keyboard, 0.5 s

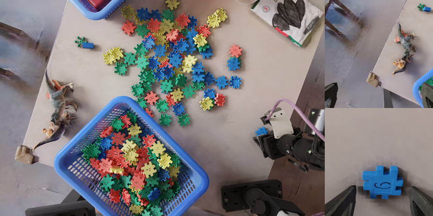R 370 534 -131, 0 100 -1, 95 0 32, 55. L -369 236 -124, -6 88 47, 99 1 11, 90. Camera 550, 6 100 -6, 100 -6 0

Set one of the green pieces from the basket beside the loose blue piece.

R> a21 r44 w6 k1 e5
